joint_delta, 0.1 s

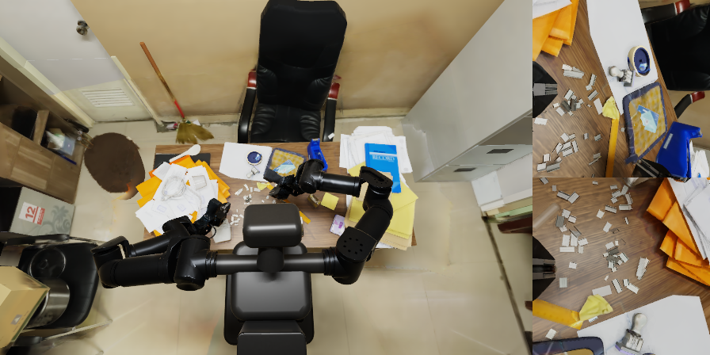R joints -62 -40 89 -111 -73 52 -5, 346 -27 134, 8 46 -88, 92 -37 -12, 7. L joints 21 77 -37 -131 49 5 21, 285 194 142, 64 -45 -62, -58 -82 0, 0. Camera -36 10 1388, 35 0 -94, -2 -100 0

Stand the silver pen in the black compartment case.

R508408509422568407574493
